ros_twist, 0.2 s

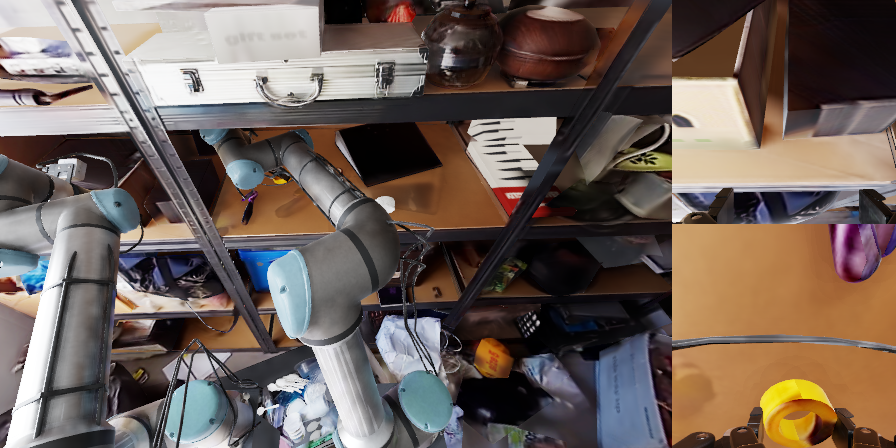R 651 105 33, 45 -35 -82, 62 78 1, 51. L 380 464 120, 48 -3 -88, -3 -100 2, 88. Camera -129 -66 637, 67 -1 -74, -3 -100 -2

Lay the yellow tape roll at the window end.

right_twist: {linear: {x: 0.015, y: 0.141, z: 0.036}, angular: {x: -0.06, y: -0.21, z: 0.85}}
right_gripper: {position: 0.011}
left_twist: {linear: {x: 0.000, y: 0.000, z: 0.000}, angular: {x: 0.00, y: 0.00, z: 0.00}}
left_gripper: {position: 0.088}
